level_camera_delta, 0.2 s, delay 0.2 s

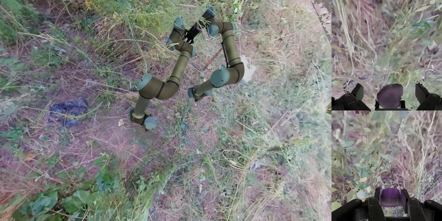R 397 915 741, -37 90 -21, 49 0 -87, 36. L 371 930 726, 36 91 20, -49 0 87, 86. Camera 1243, 24 97 10, 97 -24 0

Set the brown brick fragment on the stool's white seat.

R500500500500500500464 L493483497501500500501
